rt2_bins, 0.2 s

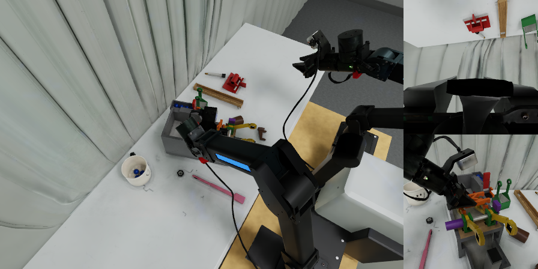R 282 -318 274, 83 -16 -53, 21 98 2, 45. L 420 28 148, 21 -73 -65, 93 36 -11, 48. Camera 192 420 874, 30 -42 -86, -83 -56 -1

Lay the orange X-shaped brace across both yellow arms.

0 128 128 128 128 128 128 118 128 128 124 128 128 128 241
